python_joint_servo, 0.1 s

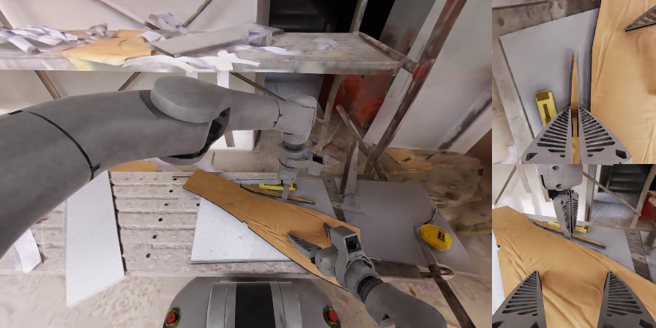R joints -108 -9 3 -143 1 -29 11, 348 -182 26, 79 21 -57, 26 -97 0, 119. L joints -32 -14 111 -48 -29 42 -61, 494 -129 25, -1 -3 -100, -96 26 0, 9. Base. Camera 50 23 630, 71 -1 -70, -1 -100 0
right.servo_j([-1.888, -0.153, 0.047, -2.489, 0.013, -0.499, 0.191])
right.gripper.move(0.119)
left.servo_j([-0.558, -0.247, 1.941, -0.831, -0.508, 0.740, -1.067])
left.gripper.move(0.009)
base.move(0.000, 0.000, 0.000)

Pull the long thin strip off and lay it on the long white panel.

left.servo_j([-0.564, -0.245, 1.941, -0.835, -0.508, 0.741, -1.069])
left.gripper.move(0.004)
